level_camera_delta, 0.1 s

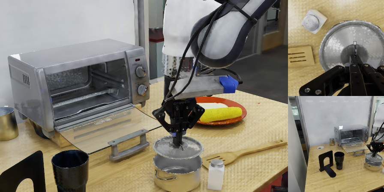R 81 408 811, -1 100 0, -94 -1 -35, 3. Camera 519, 0 34 94, 100 0 0

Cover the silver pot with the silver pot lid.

R502501499500500499497
